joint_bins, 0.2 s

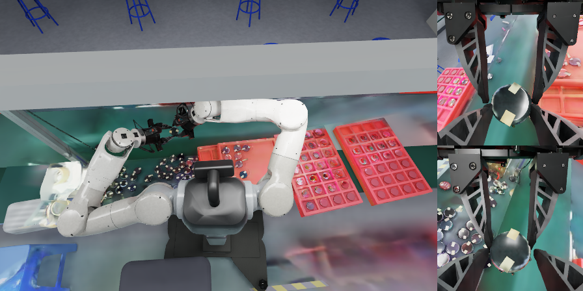R joints 32 -70 -22 -101 74 21 29, 366 165 352, 6 66 -75, 89 30 33, 51. L joints 139 -14 -150 -128 -45 22 -52, 359 192 349, 44 -69 -57, -89 -29 -34, 38. Camera -195 0 1253, 46 -3 -89, -6 -100 0

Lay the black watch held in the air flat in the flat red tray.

128 128 128 128 128 128 128 148 128 128 128 128 128 128 128 0
